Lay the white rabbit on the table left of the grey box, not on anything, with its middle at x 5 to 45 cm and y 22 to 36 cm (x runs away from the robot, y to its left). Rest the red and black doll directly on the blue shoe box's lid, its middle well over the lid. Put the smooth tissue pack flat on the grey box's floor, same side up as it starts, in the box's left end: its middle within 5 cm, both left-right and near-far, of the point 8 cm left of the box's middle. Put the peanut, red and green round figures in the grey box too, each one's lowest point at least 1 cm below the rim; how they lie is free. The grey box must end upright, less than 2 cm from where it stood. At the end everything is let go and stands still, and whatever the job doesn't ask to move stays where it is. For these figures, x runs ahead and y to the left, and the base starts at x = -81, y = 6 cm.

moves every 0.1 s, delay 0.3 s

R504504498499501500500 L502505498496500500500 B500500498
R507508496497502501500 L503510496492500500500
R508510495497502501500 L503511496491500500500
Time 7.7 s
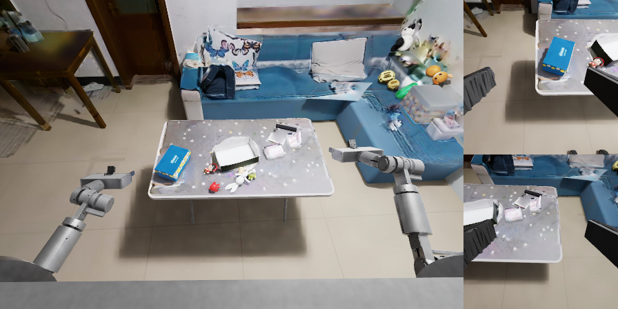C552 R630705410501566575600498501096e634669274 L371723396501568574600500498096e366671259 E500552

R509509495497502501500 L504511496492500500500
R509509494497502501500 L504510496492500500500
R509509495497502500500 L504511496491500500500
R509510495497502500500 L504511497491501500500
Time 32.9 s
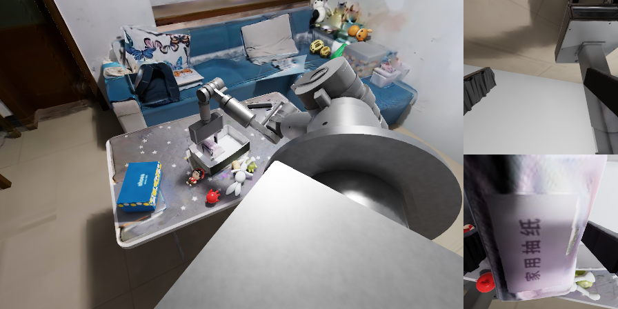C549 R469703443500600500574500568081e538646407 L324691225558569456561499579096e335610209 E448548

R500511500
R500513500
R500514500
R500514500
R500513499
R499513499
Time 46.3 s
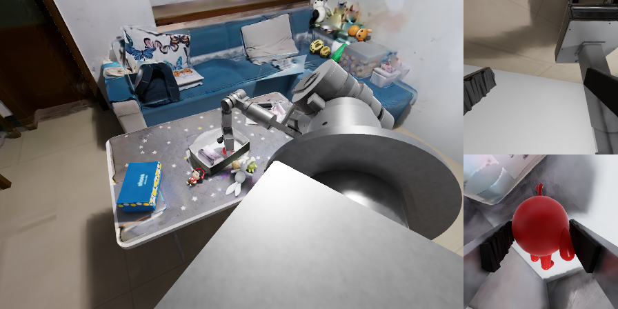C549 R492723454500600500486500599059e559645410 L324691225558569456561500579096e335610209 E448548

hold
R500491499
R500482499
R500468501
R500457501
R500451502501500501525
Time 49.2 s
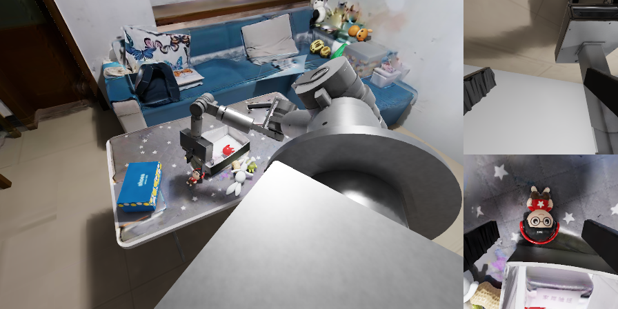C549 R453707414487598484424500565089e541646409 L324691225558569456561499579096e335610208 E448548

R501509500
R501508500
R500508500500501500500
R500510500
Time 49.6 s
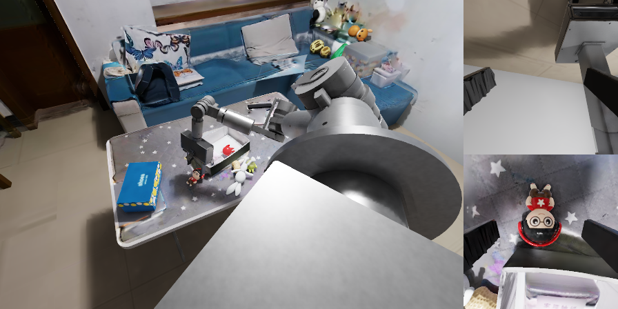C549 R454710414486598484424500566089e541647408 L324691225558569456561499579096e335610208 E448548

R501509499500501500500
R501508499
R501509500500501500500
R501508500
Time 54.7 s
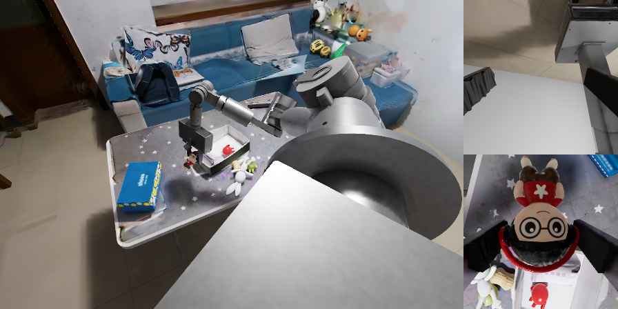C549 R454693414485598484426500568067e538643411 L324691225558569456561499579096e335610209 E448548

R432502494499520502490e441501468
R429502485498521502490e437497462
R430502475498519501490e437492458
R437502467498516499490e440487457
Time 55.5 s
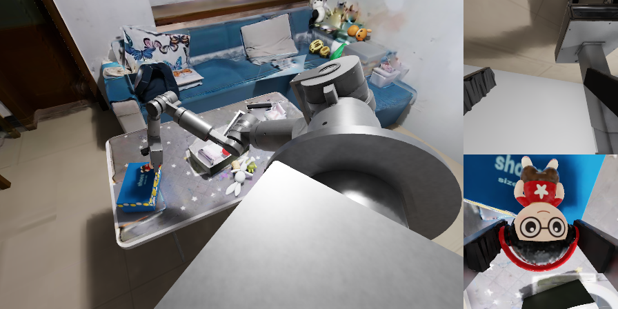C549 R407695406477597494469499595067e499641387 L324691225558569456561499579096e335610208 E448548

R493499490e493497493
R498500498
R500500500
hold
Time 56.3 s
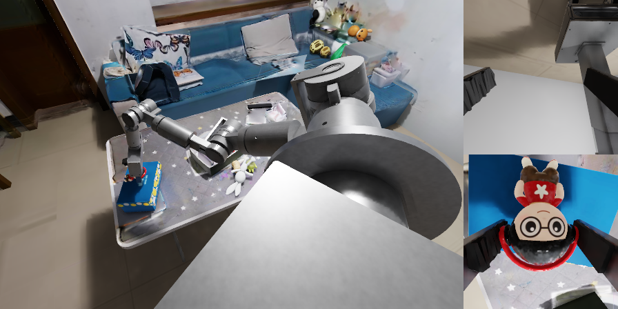C549 R395695394480598496477500597067e487635376 L324691225558569456561499579096e335610208 E448548

R499510500
R500509500
R500508499
R500507499
R500503500499500500514
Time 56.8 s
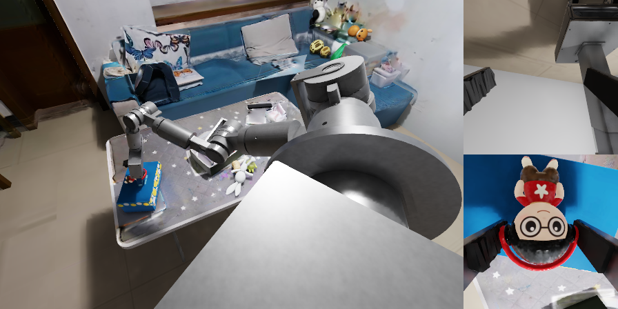C549 R395699394480598496477500597067e487636375 L324691225558569456561499579096e335610208 E448548

R500501500499500500514
R500500500500500500508
hold
hold
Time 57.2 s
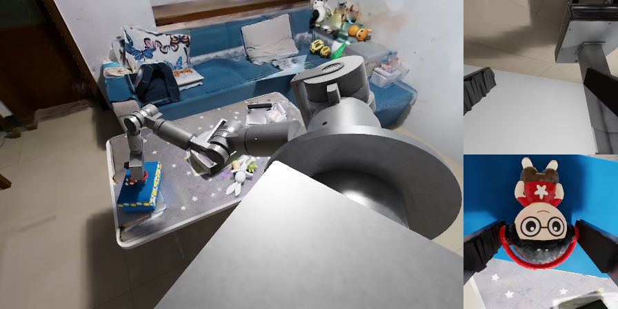C549 R395701394480598495477500597077e487636375 L324691225558569456561499579096e335610208 E448548

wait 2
R500491500
R500482500
R499470501
R499461501
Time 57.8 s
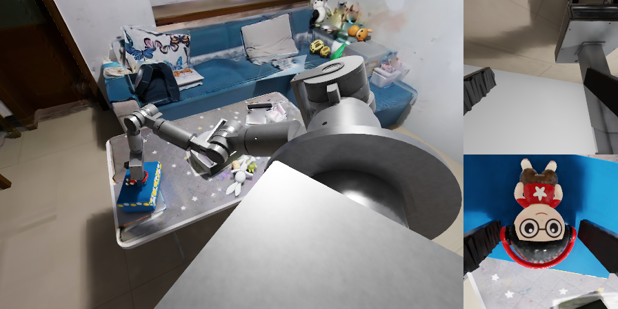C549 R395700394480598495477500597081e487636375 L324691225558569456561499579096e335610208 E448548

R499463501500500501490
R499468501500500501490
R499483501
R499496501e497499495
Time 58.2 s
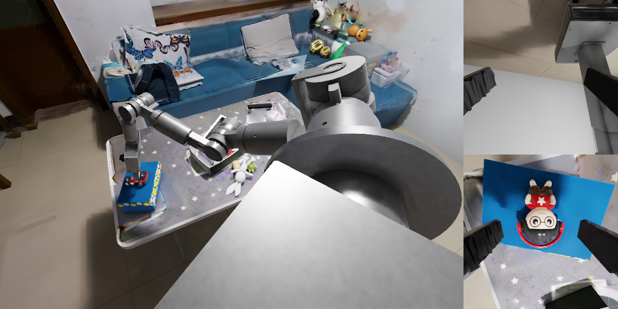C549 R395687394480598495477501597078e485633376 L324691225558569456561499579096e335610208 E448548

Re498501495
R500500498
hold
hold
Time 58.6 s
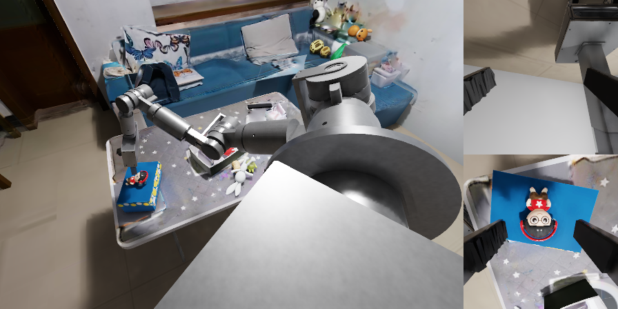C549 R395681395479598495477500597071e483632376 L324691225558569456561499579096e335610208 E448548

hold
hold
R504503505501499500500e504503503
R515510518502497501500e516512512
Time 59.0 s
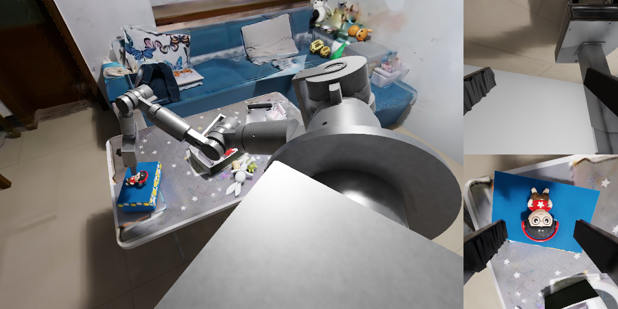C549 R395681394479598495477500597071e484632376 L324691225558569456561499579096e335610208 E448548

R531519535504494502500e534524523
R548527547507490503500e552532532
R565531551509485502500e570534539
R581531549511481500500e585530543
R593529540512476498500e597522543
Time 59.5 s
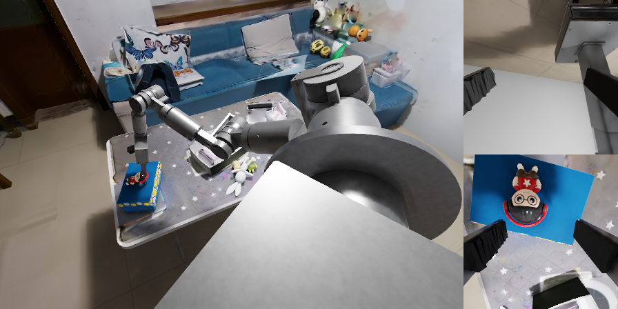C549 R404686404477597497470495595071e495638383 L324691225558569456561499579096e335610208 E448548

R602526525511470495500e604509541
R608522510510467492500e606495539
R611518495508466489500e602481534
R608513483505466488500e592470529
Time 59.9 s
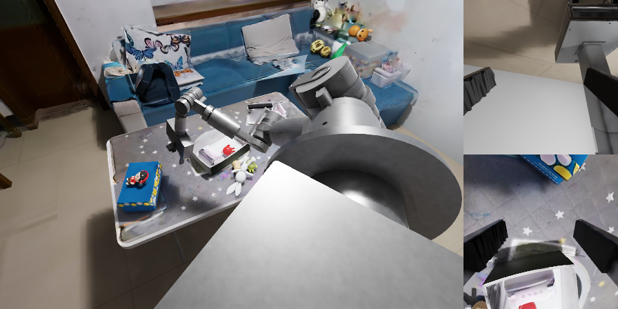C549 R439697421476597504440482578071e531648400 L324691225558569456561499579096e335610208 E448548

R601508476501468487500e578463524
R589505475499473487500e560463519
R568501480499479490500e543469513
R541500488499488494500e525480507
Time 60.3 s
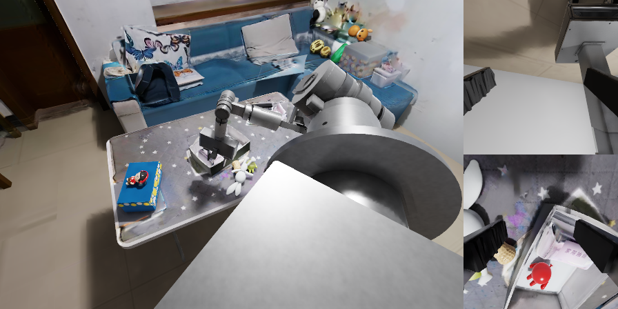C548 R485702416488599503408488536071e571640413 L325690225558569456561500579096e336609208 E448548

R516500496499496498500e509492502
R503500500
hold
hold
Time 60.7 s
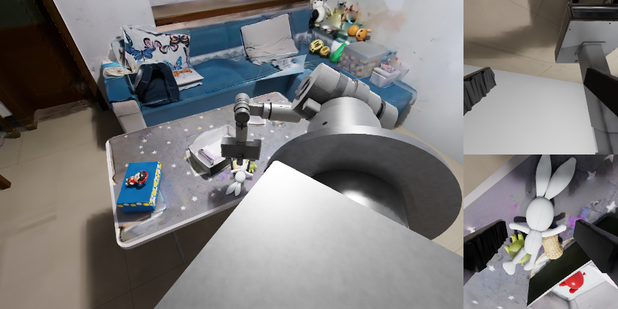C549 R507704409500600500401500512071e587630419 L324691225558569456561500579096e335610209 E448548

hold
R500504500
R500508500
R500509499
R500509499
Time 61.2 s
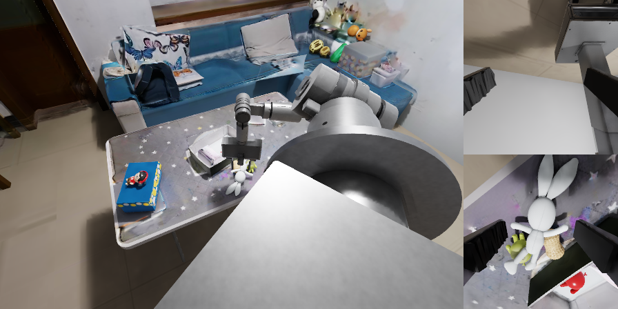C549 R508704410500600500401500511071e587629419 L324691225558569456561500579096e335610209 E448548

R500509500500499500500
R499509500
R499509500
R500509499500499499500
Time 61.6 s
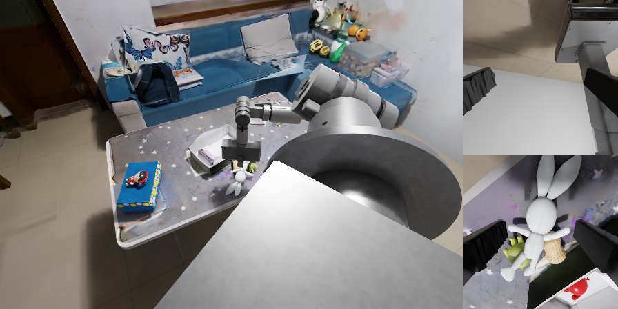C549 R508708410499600500401499511071e587630418 L324691225558569456561500579096e335610209 E448548

R500509499
R499509500
R499509500
R500509500
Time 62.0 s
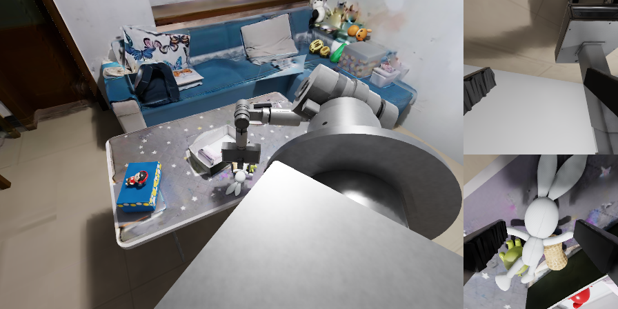C549 R507712410500600500400500510071e587632417 L324691225558569456561500579096e335610209 E448548

R500508500
R500508499
R500507499
R500506500
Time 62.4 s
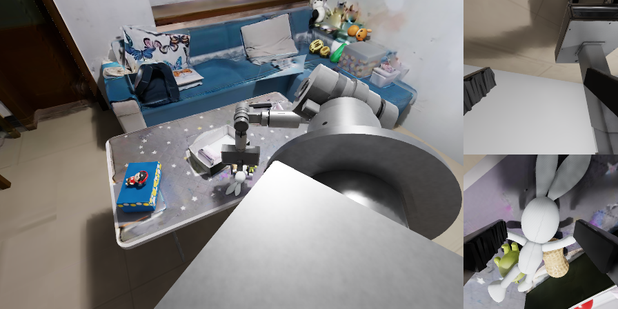C549 R507715410500600500400500510071e586633416 L324691225558569456561500579096e335610209 E448548

R500505500
R500505499
R500505500
R500505500
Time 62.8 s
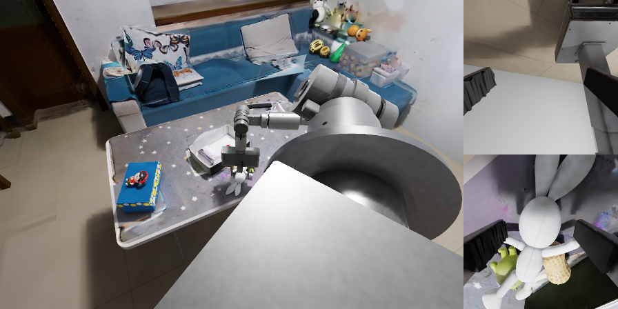C549 R507718410500600500400500510071e586634416 L324691225558569456561500579096e335610209 E448548

R501504500
R501504499
R500503500
R500502500
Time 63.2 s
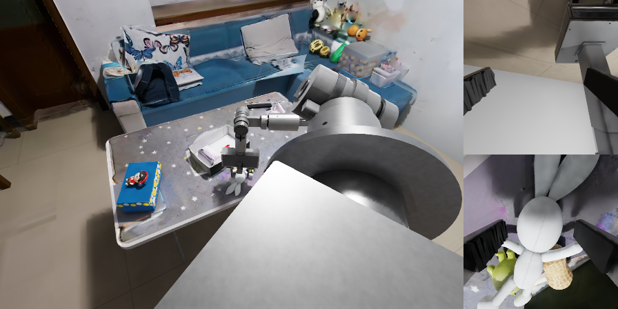C549 R507720410500600500400500510071e586635415 L324691225558569456561500579096e335610209 E448548

R500502500
R500503500
R500503499
R500503499
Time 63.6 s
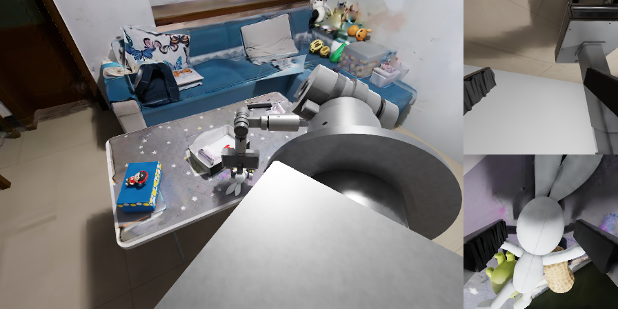C549 R507721410500600500400500510071e586635415 L324691225558569456561500579096e335610209 E448548

R500503500
R500502500
R500502500
R500503500
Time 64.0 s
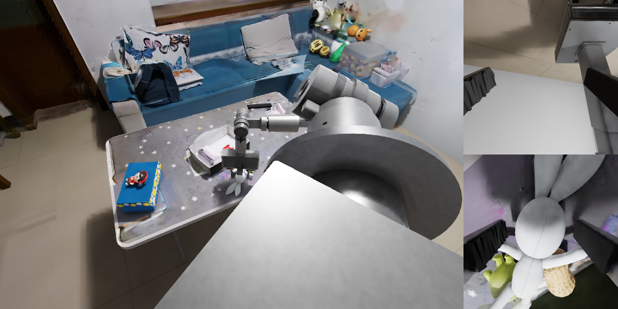C549 R507722410500600500400500510071e586635415 L324691225558569456561500579096e335610209 E448548

R500503500
R500503499
hold
hold
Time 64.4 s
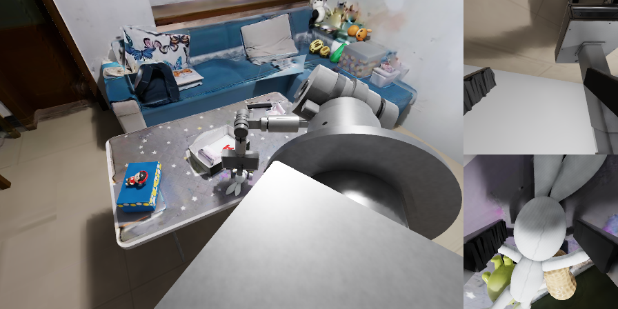C549 R507723410500600500400500510071e586635414 L324691225558569456561500579096e335610209 E448548

hold
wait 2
R500500500500499500460
R500500500500499500460
R500500500500500500460
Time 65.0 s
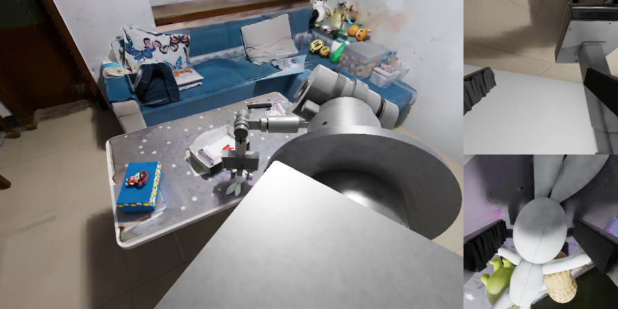C549 R507724410500600500400500510071e586636414 L324691225558569456561500579096e335610209 E448548

R500500500500500500460
R500500500500500500460
R500500500500500500460
R500493500
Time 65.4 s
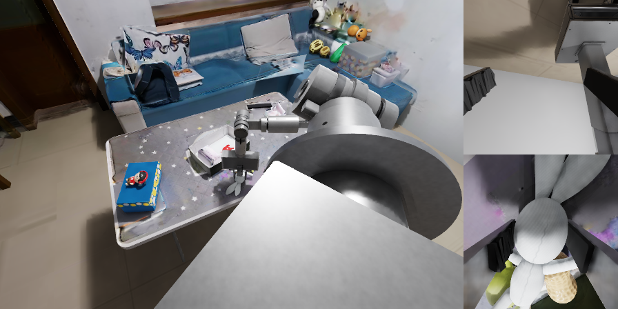C549 R507724409500600500400500509047e586636414 L324691225558569456561500579096e335610209 E448548

R500486500
R500474501
R500464501
R499456502
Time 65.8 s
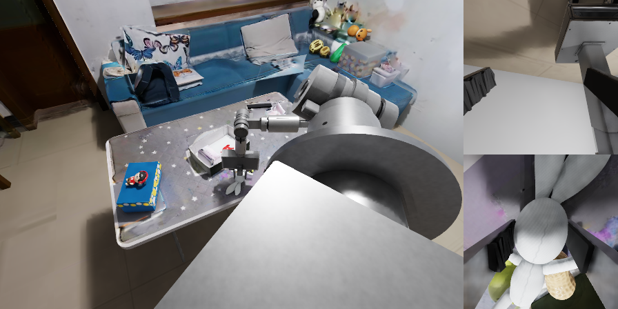C549 R507722409500600500400501509047e586635415 L324691225558569456561500579096e335610209 E448548

R499452501
R499453502
R499455502
R499465501
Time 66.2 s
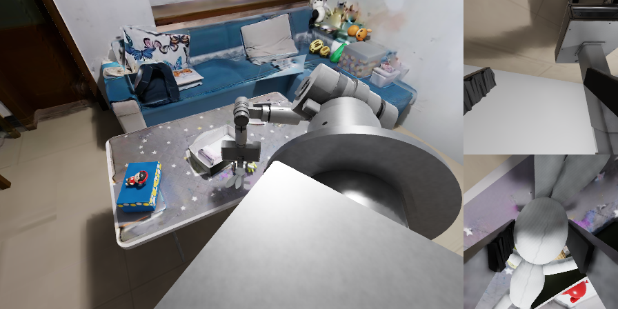C549 R507705409501600499400501509047e586631418 L324691225558569456561500579096e335610209 E448548

R498473501
R499486501
R499496501
hold
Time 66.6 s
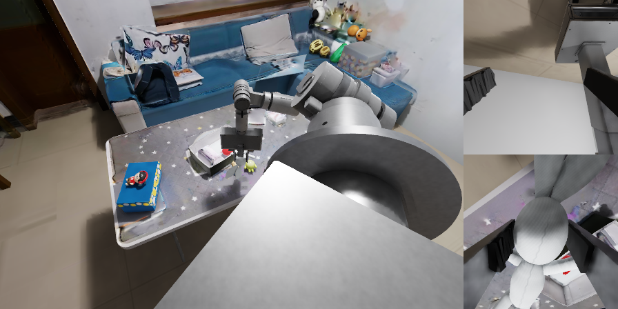C549 R507689409501600499400501509047e585627422 L324691225558569456561500579096e335610209 E448548

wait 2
R497501502501502501490e500501500
R489501506501506502490e496505498
R479501511501511504490e489510496
R469501517502517506490e484515494
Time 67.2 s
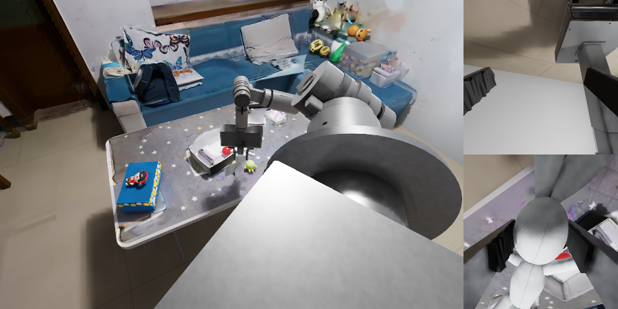C549 R507686410500600500400500510047e583627422 L324691225558569456561500579096e335610209 E448548

R461502521502522508490e478519492
R455502524501527509490e473521490
R453502527500531509490e467523488
R451502528499533509490e462524485
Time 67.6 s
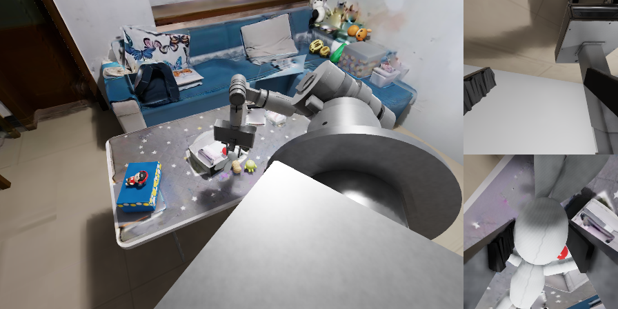C549 R497687416493600504405493530047e578632420 L324691225558569456561500579096e335610208 E448548

R451504527498536509490e458523482
R451506525496538509490e455522480
R454509521495539508490e453520477
R457512516493539507490e451517475
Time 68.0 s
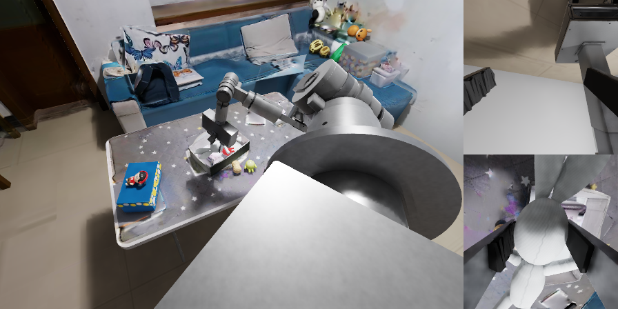C549 R477688429483598510433481571047e564641414 L324691225558569456561499579096e335610208 E448548

R460515509492538505490e450514473
R463519501491537503490e449510472
R465521493491535502490e450507471
R468523486491533500490e452503470
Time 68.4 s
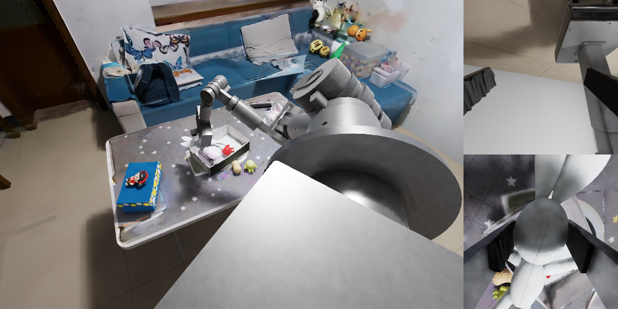C548 R459691438480597514488484598047e545648404 L325690225558569456561499579096e336609208 E448548

R470523479491530498490e453500470
R472521473491526497490e456497470
R474519469492523497490e461495472
R477517467494520496490e466494474
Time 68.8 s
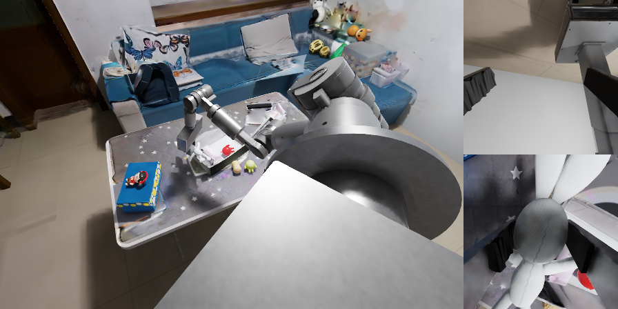C548 R445701435486598511540496592047e524650392 L325690225558569456561499579096e336609208 E448548

R481515467495517495490e470493476
R484511470496513496490e475493479
R487508474497510497490e481494483
R490506480498507497490e486495488
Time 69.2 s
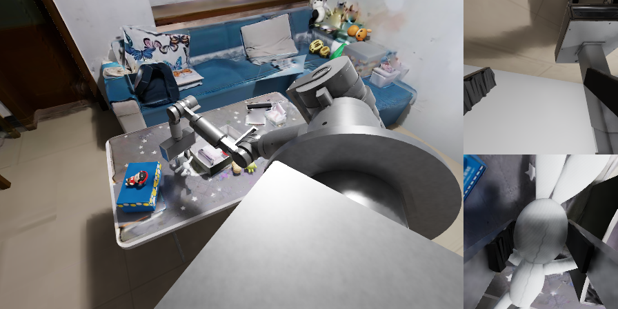C548 R436709423495600504569501573047e508648381 L325690225558569456561499579096e336609208 E447548

R494503489499504498490e492497493
R498501496e497499497
hold
hold
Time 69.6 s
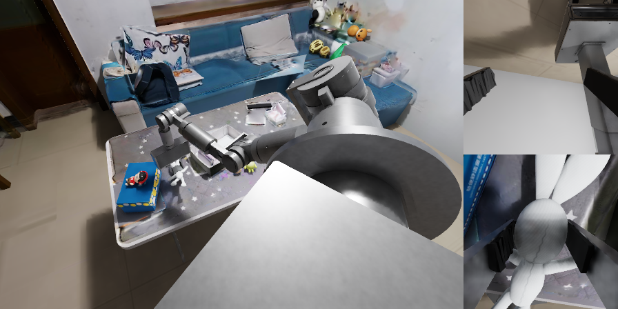C548 R431713414500600501578499562047e501646374 L325690225558569456561499579096e336609208 E447548

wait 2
R500505500
R499510500
R499512499500499501490
R500512499
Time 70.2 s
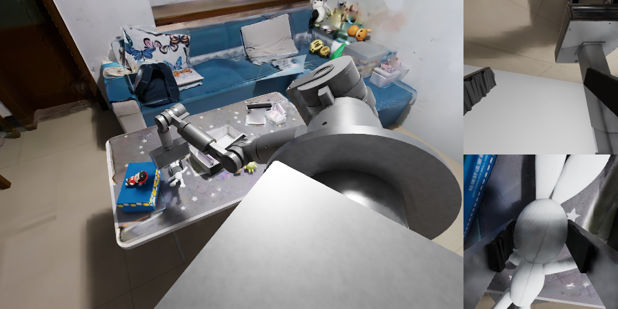C548 R431713413500600501579499562047e500646374 L325690225558569456561499579096e336609208 E447548

R501513500
R500512500
R500509500
R501507500
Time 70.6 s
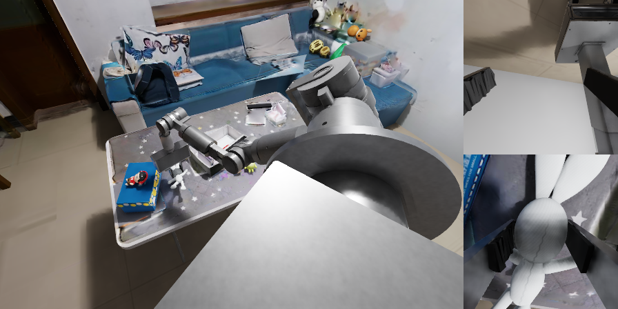C548 R430718413499600501578500562047e501646373 L325690225558569456561499579096e336609208 E447548

R501504500499500500514
R500501500499500500514
R500500501500500500509
R500500500
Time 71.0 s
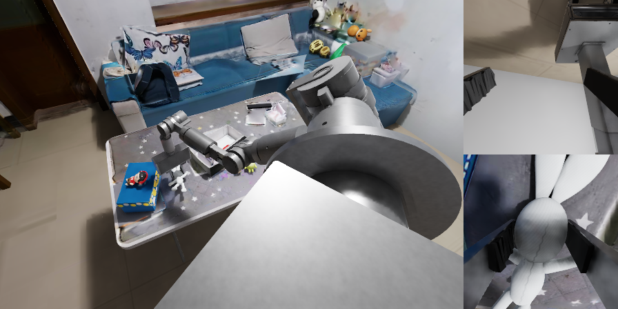C548 R431722413499600500578500563048e501646373 L325690225558569456561499579096e336609208 E447548

hold
hold
hold
R500493500
